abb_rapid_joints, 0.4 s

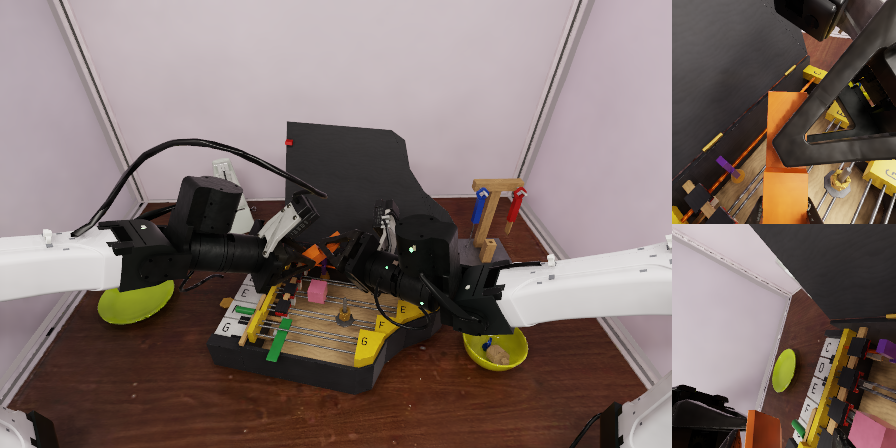R joints 59 89 51 26 10 63, 274 -6 225, 65 73 -21, 25 -46 -85, 50. L joints -49 83 60 -6 14 14, 263 39 219, 37 -80 -48, -92 -38 -8, 22. Camera -163 -8 630, 78 -1 -62, -2 -100 -1
T_ROB_R: MoveAbsJ [59.1,88.9,51.0,25.9,10.3,62.7], vmax, fine, tool0;
T_ROB_R: g_MoveTo 50.4;
T_ROB_L: MoveAbsJ [-49.3,83.2,60.2,-6.2,13.9,13.5], vmax, fine, tool0;
T_ROB_L: g_MoveTo 21.6;

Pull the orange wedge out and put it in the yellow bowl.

T_ROB_R: MoveAbsJ [59.1,89.7,52.4,26.9,10.4,63.1], vmax, fine, tool0;
T_ROB_R: g_MoveTo 50.9;
T_ROB_L: g_MoveTo 0.0;
